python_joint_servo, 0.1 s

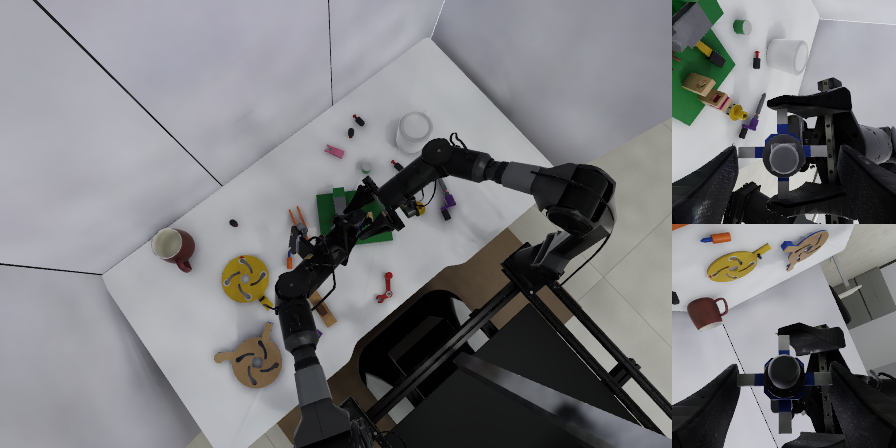R joints 20 107 -68 84 61 86, 335 3 237, 6 94 -34, -90 20 39, 64. L joints -21 97 -66 -72 51 3, 330 15 245, 16 -86 -49, 26 -44 86, 73. Camera 240 140 1022, 15 -12 -98, -63 -78 0
right.servo_j([0.353, 1.861, -1.193, 1.458, 1.061, 1.499])
right.gripper.move(0.064)
left.servo_j([-0.368, 1.692, -1.155, -1.256, 0.890, 0.052])
left.gripper.move(0.073)

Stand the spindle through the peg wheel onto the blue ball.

right.gripper.move(0.053)
left.servo_j([-0.282, 1.620, -1.130, -1.193, 0.974, 0.020])
left.gripper.move(0.072)
